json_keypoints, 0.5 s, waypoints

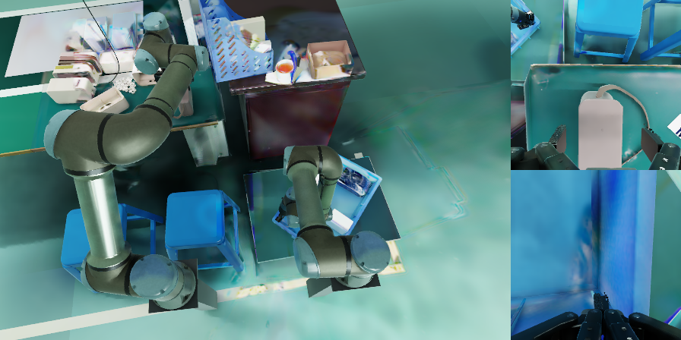R 384 -148 -618, -10 20 -98, -71 68 21, 1. L 740 260 141, 0 0 -100, -6 100 1, 80. Camera -151 20 1089, 45 -3 -89, -11 -99 -2
{"right": {"points": [395.9, -171.2, -501.3, 391.7, -154.6, -620.5, 376.9, -140.5, -616.2]}, "left": {"points": [740.9, 259.9, 260.8, 737.3, 310.6, 141.1, 743.4, 210.3, 140.6]}}

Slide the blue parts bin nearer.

{"right": {"points": [428.8, -104.7, -498.6, 427.3, -88.0, -617.9, 414.8, -72.2, -613.7]}, "left": {"points": [741.0, 259.9, 260.6, 737.5, 310.6, 140.8, 743.5, 210.3, 140.4]}}
